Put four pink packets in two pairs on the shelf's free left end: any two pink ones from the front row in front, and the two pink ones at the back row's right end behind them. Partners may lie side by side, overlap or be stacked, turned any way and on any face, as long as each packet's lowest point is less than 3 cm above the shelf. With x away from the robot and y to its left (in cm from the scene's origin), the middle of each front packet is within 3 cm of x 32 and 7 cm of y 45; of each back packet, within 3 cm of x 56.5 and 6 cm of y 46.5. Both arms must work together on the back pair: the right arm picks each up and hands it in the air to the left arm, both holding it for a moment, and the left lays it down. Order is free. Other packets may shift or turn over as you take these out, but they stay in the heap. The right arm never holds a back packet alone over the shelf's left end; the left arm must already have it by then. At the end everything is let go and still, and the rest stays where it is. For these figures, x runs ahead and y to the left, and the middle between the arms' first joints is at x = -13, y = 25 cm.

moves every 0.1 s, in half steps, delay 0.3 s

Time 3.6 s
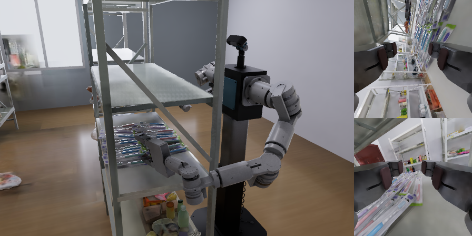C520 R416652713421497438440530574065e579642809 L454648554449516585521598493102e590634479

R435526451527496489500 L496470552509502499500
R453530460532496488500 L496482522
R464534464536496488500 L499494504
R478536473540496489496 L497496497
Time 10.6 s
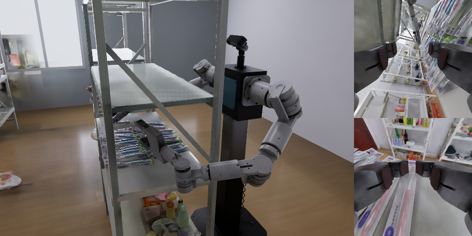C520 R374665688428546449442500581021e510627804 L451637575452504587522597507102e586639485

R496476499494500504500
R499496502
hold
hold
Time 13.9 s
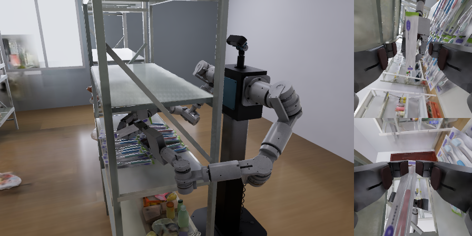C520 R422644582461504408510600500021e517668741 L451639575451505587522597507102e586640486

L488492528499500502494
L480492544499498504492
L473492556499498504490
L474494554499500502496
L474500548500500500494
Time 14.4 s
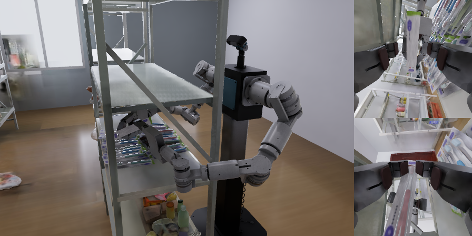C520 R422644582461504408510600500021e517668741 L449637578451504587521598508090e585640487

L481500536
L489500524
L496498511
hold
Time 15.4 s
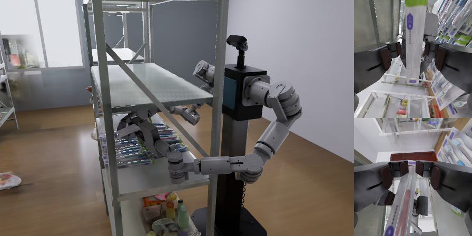C520 R422644582461504408510600500021e517668741 L442637591450503587519598507081e579641493

L497500503500500500488
L497500503500500500489
L499500504500500500510
hold
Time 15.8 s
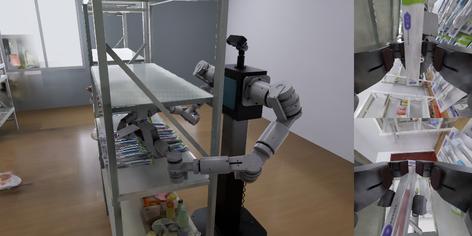C520 R422644582461504408510600500021e517668741 L442637592450503587519598507053e579641493

hold
hold
hold
hold
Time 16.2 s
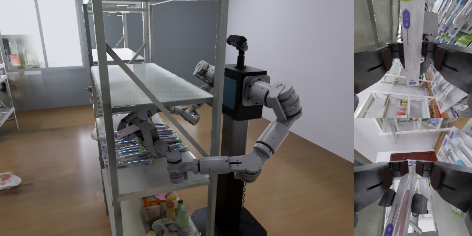C520 R422644582461504408510600500021e517668742 L441638593450503587519598507048e578642494

R497500503500500500510
R496500505500500500510
R495502509500502500507
R495500509500502500509
R494500511500500500505
R493500512500500500505
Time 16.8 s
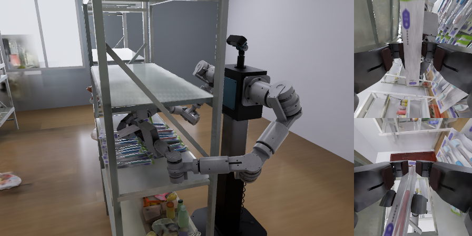C520 R422644583461504408509600500031e517668742 L441638593450503587519598507048e578642494

R491500514 L509502480500502500500
R490500516500500500505 L519506460
R488502521501502503506 L527520425496504499500
R487502525504502506500 L535532396494506498500
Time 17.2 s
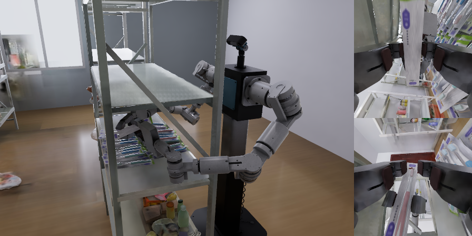C520 R420645585460504408510600500039e517668744 L442638593451504587520598507048e579641493

R485504535510506512500 L528544380491500495500
R482504544514510520500 L524548385488498493500
R482502549519512530500 L522554387486500493500
R480506555525516537500 L517556387486498493500
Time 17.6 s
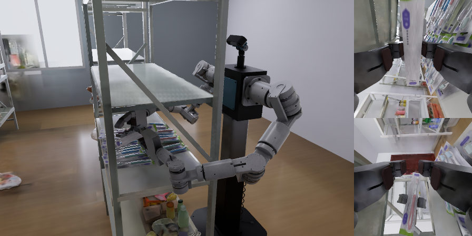C520 R417644590458505409506600503044e516667748 L449644576454507588521598503047e581638488

R484508556527518537500 L514558390480498491500
R487508553527516537500 L515560393474500490500
R487508555529516536500 L509554412464504489500
R485510558531518537500 L504552429456506486500
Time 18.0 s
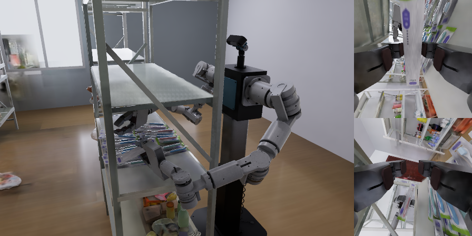C520 R413645602447508415483596520044e524671749 L454655552454519587527596493047e581631483

R483508566533520533500 L497532467453510489500
R481512572535522527500 L492516499452512491500
R480508580536522524500 L487516519452514491500
R477510587539524521500 L487520525452514491500
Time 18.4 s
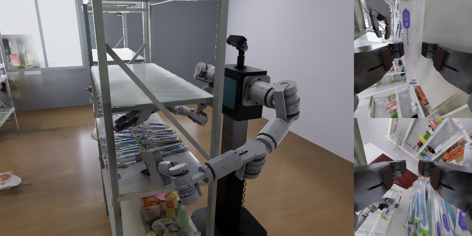C520 R409646615433510426461580546044e534675748 L456668534460548578535587465047e575618481

R474508590538526518500 L490522522466510494500
R472508594540528514500 L493528514480508497500
R474516601542528509500 L498524506491504497500
R475518604540528506500 L501512504
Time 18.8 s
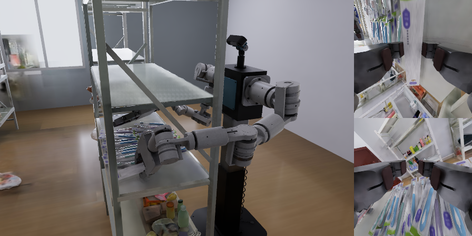C520 R403648634419516444460555573044e541676745 L454673538472574561535567435047e566603484

R482526604538524501500e504502465 L495506496496500501506
R500500500500500500500 L500500500500500500506
R500500500500500500500 L500500500500500500500
R497508533513506500500 L502512494
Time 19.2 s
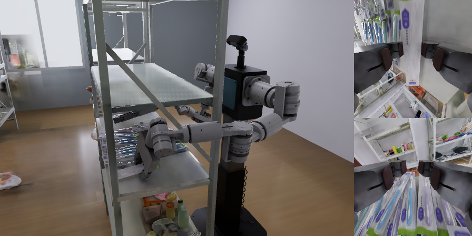C520 R398653657408525469476525594044e541677742 L454676539474578557535562430048e563601486

R498500510 L503508497
L507494498
L510484497
L506498494
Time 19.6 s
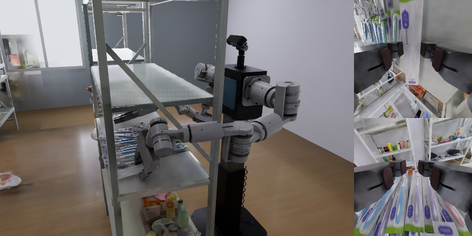C520 R397655661408526473478522595044e542677739 L454676539474578556535562430052e563601486

L502506494
hold
hold
hold
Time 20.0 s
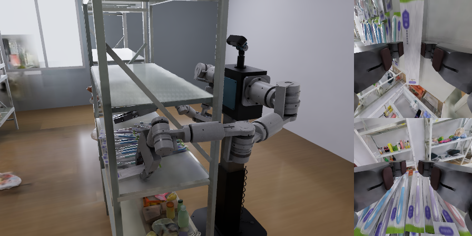C520 R397654661407526472478522595044e542677739 L455676538474579556535562429052e564600485

R499502508504502499500 L499498502
R498506516509504499500 L499492504
R499514532514508497500 L499490504500500500508
R499518544517510495500 L499492504500500500508
R501520543517508495500e506500479 L499480502506498502505
R501524543515508495500e510502478 L499470502512494507500
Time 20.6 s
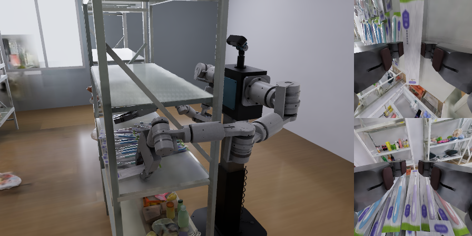C520 R397656664407528476480517597044e542677739 L455675538474579556534562429055e565601484

R502524541511508493500 L495456507528490512510
R503524539509508493500 L496446511540490514510
R504524536507506492500 L493456514542490513514
R503522533507506492500 L491466518544492514511
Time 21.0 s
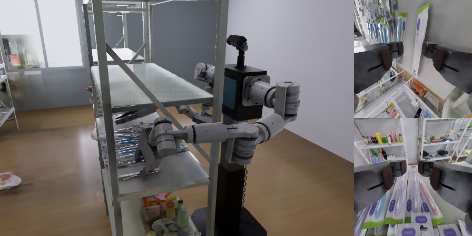C520 R397660673407534486487506599044e541677735 L455670539470573561534568435067e568603482

R502522530506506494500 L493466536545494512513
R503520527505504493500 L493464549545492510509
R503518520502502494500 L495452573543494509508
R500510511501502498500e505500491 L498446589542496507505
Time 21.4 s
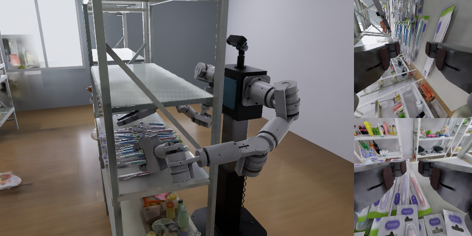C520 R398665681409540492492502600044e540677734 L453660543459550576529586459084e577615478

R501504504e506500489 L501444596537498505500
L505446598531498503500
L505458574520500503500
L505474551512500502500
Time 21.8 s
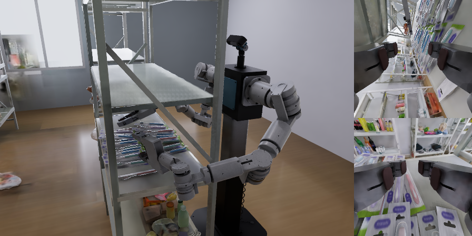C520 R398668685410543496495500600044e540677733 L451648560452517586523597494099e583632482

L502488524
L502498507
hold
hold
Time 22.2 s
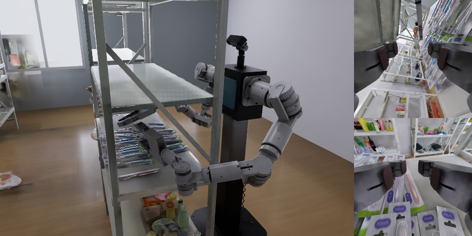C520 R398668685410543496495500600044e541677733 L451640574451504587521597507099e587640486

hold
R502504501501500498490
R504508501499500496490
R504516499499500496488
R504524499499500496489
R503518499
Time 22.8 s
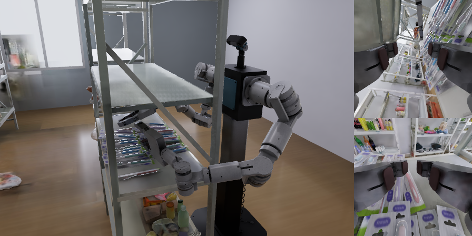C520 R399670685410544496495499600035e541677733 L451640574451504587521597508099e587641486

R500510500
R500504500
hold
hold
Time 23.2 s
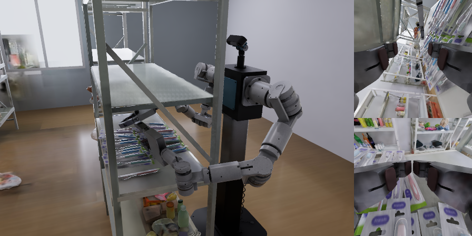C520 R399673685411546496495500600020e541677732 L451640574451504587521597508099e587641486

hold
R502502501
R500504500
R500506500
R502504501
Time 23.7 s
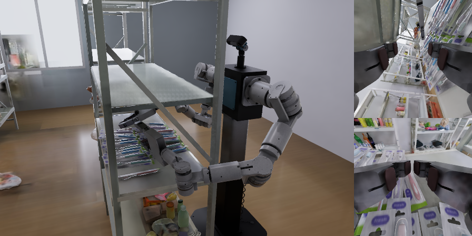C520 R399673685412546496495500600021e541677733 L451640574451504587521597508099e587641486

R500504500
hold
R500504500
R500506500
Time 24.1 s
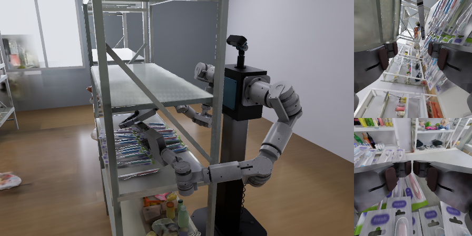C520 R399674685412547495495500600020e542677733 L451640574451504587521597508099e587641486

R501506503
R502504501
R500504500
hold
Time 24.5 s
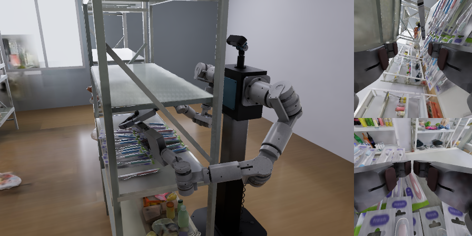C520 R399675685412547495495500600021e542677733 L451640574451504587521597508099e587641486

R500504500
R500506500
R500500500
R500500500
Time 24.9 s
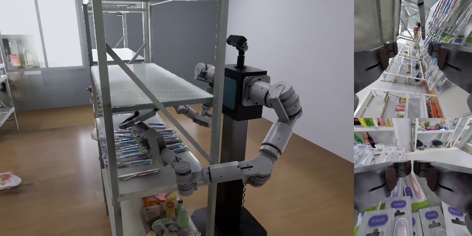C520 R399675685411546495495500600020e543677734 L451640574451504587521597508099e587641486

hold
hold
R497500509
R493502521
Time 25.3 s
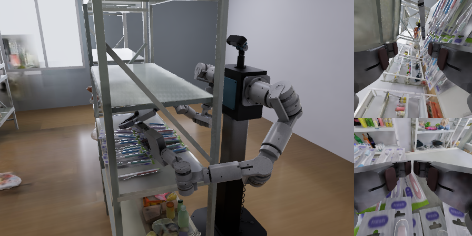C520 R399675685411546495495500600021e543677734 L451640574451504587521597508099e587641486

R490502535
R486502544
R482502549
R482502549e507502515
R488502538e511502506
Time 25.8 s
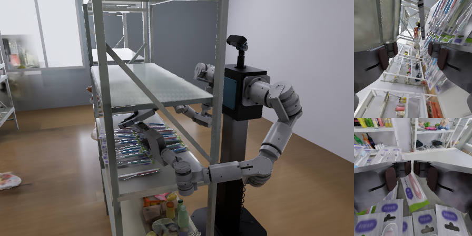C520 R397675689411546495495501600021e543677737 L451640574451504587521597508099e587641486

R493502531
R490484509500494500500
R486466493500488500500
R475468480500478500511
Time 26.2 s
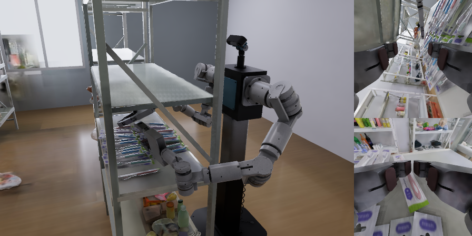C520 R394675698411546495495501600021e542677741 L451640574451504587521597508099e587641486

R463472472500468500511
R460484475502468501508e435462610
R461490478502470501511e438452624
R464500483503470499507
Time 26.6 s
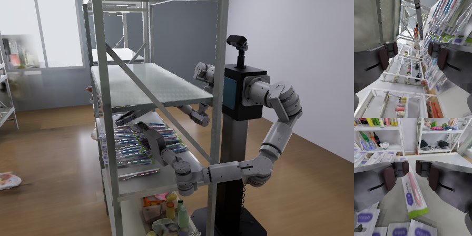C520 R391672695414548483481500598028e536675748 L451640574451504587521597508099e587641486

R461498484502470501509
R472500488502480501500e462446582
R482500498500490500500e469448574
R490502505502494501505
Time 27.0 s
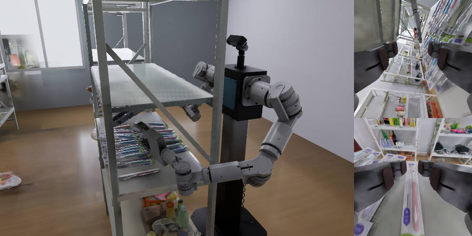C520 R383670688421548462457500590043e525667768 L451640574451504587521597508099e587641486

R495500507502498501505
hold
hold
hold
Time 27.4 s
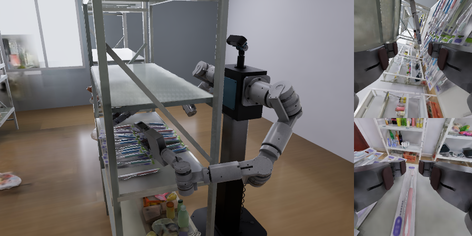C520 R380670687424547456450500587047e520659780 L451640574451504587521597508099e587641486

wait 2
R493510495502498494500
R486520491506498489500
R485520495505498491496e458458521
R489520494502498494500e470454536
R494518504503500497495
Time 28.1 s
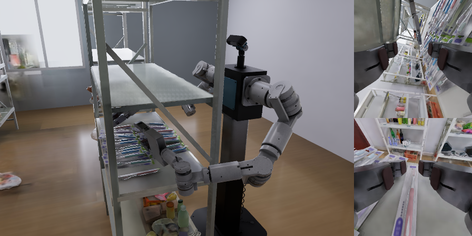C520 R379672686426550456449501586046e517657780 L451640574451504587521597508099e587641486

R499508504
Re495482519
Re496482518
R499500504
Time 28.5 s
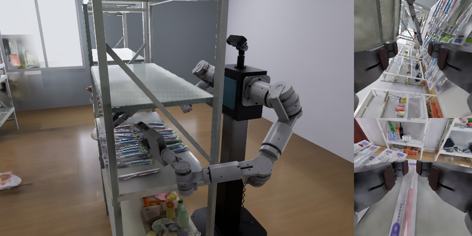C520 R377676685428554456448501586033e512651784 L451640574451504587521597508099e587641486

hold
hold
hold
hold
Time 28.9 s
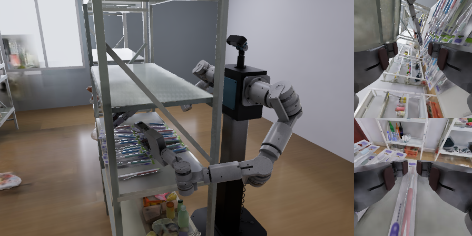C520 R377676685428554456448501586035e511649786 L451640574451504587521597508099e587641486

R499502502
R499504502
R499504502e496476524
R499504504e494468530
R497504508
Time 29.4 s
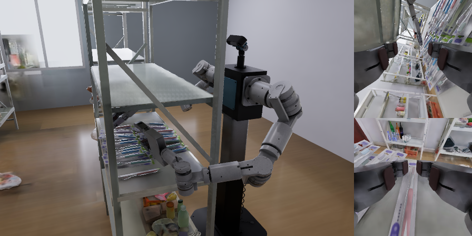C520 R377676685428554456448501586034e511648786 L451640574451504587521597508099e587641486

R499504504
R499504502
R500504500e496482516
R500504500e496478518
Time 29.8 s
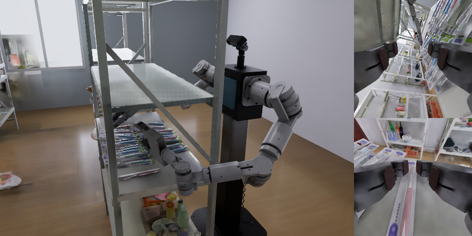C520 R377677685428554456448501586032e510645789 L451640574451504587521597508099e587641486

R499506504
R499506502
R499506502
R500504500
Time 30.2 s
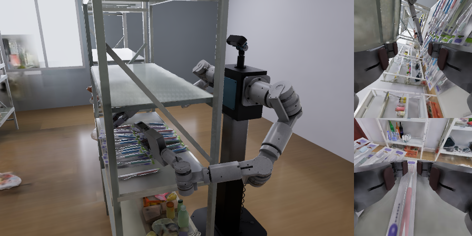C520 R377678685428554456448501586036e510643791 L451640574451504587521597508099e587641486

R500504500e498488510
R500504500e498486510
R499506504
R500500500
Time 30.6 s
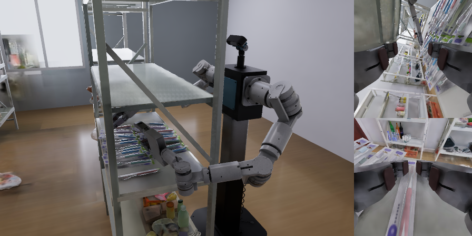C520 R377678685428554456448501586033e510642791 L451640574451504587521597508099e587641486

R500500500
hold
hold
hold
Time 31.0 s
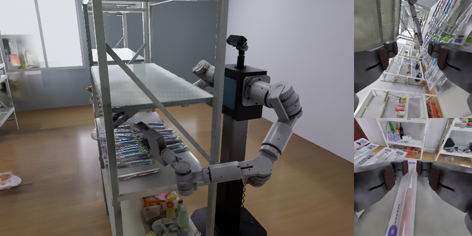C520 R377678685428554456448501586034e510641792 L451640574451504587521597508099e587641486

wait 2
R500502500500500500494
R500504500500500500494
R500504500500500500495
R500504500
R500504500
hold
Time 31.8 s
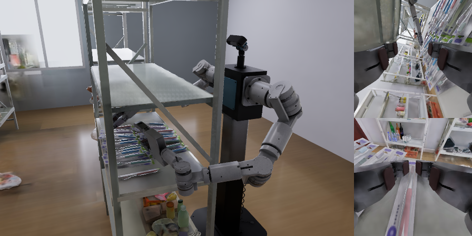C520 R376678685428553456448501586024e510641792 L451640574451504587521597508099e587641486

hold
hold
hold
R498490499
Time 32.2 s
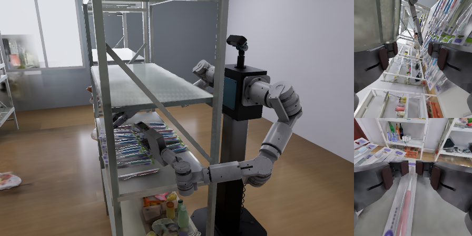C520 R376678685428553456448501586020e510641792 L451640574451504587521597508099e587641486

R494478498499500504500
R491458495497500509500
R491448495495500509500
R491442495492500510500
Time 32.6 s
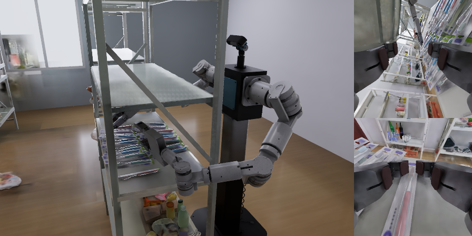C520 R376678685428553456448501586020e510641792 L451640574451504587521597508099e587641486

R489436494491500514500
R491432495492500516500
R491430495490500516500
R493442495491500514500
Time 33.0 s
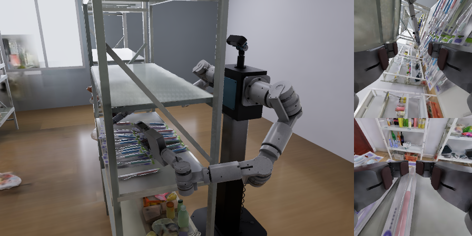C520 R374666684424546454448500585020e511642793 L451640574451504587521597508099e587641486

R494456498493500512500
R498478499496500505500
hold
hold
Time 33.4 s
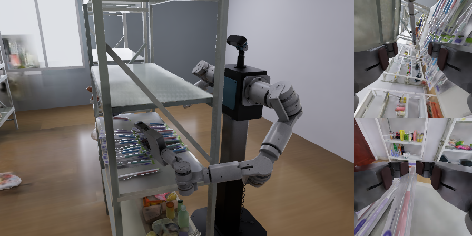C520 R372654683420535452448500586021e514644794 L451640574451504587521597508099e587641486

hold
hold
R504492489491498497500
R507484479484496492500
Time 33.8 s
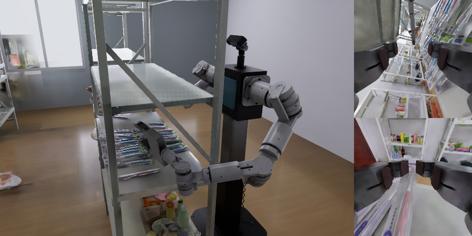C520 R372651683419532451448500585021e515644794 L451640574451504587521597508099e587641486

R518474457470492483500
R528462436458490476500
R535460421456492474500
R541464404455492471500
R545474393461492471500
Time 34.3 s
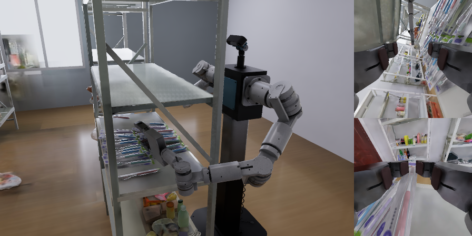C520 R376648675425531441445521581021e514644794 L451640574451504587521597508099e587641486

R548480390467494473500
R552486387471496475500
R555492384475496474500
R557496382474494472500
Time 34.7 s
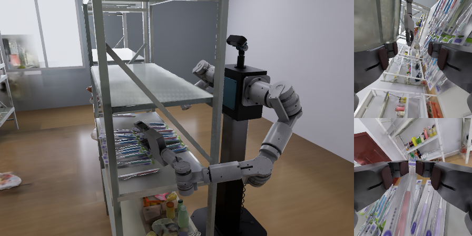C520 R385642655435526429450556566021e511647786 L451640574451504587521597508099e587641486

R556496386473494473500
R555500390472496473500
R556504393470496470500
R554508396471496468500
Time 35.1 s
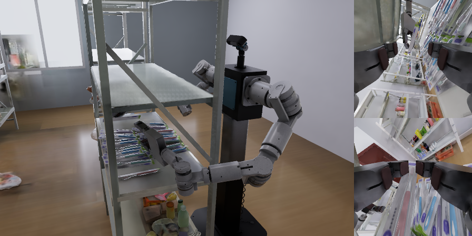C520 R396640631442523422462577551021e509656770 L451640574451504587521597508099e587641486

R552508402470496470500
R554508405470496472500
R553510406470494470500
R548510413470496470500
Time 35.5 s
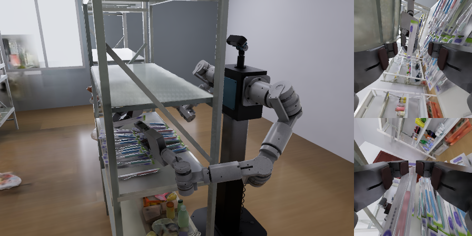C520 R407641608449517416480593531021e513664752 L451640574451504587521597508099e587641486

R547510417472496473500
R538510437480496480500
R522508461486498486500
R511502483492500493500
